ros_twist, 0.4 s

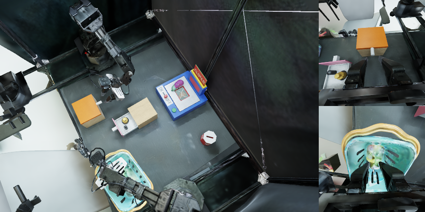R -207 -202 117, -2 2 -100, 97 25 -1, 28. L -89 171 117, -82 2 -57, 2 100 -1, 35. Camera -33 -301 1193, 15 26 -95, 86 -50 0

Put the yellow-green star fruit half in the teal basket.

right_twist: {linear: {x: 0.001, y: 0.000, z: -0.070}, angular: {x: 0.01, y: 0.01, z: 0.01}}
right_gripper: {position: 0.020}
left_twist: {linear: {x: 0.000, y: 0.000, z: 0.000}, angular: {x: 0.00, y: 0.00, z: 0.00}}
left_gripper: {position: 0.036}
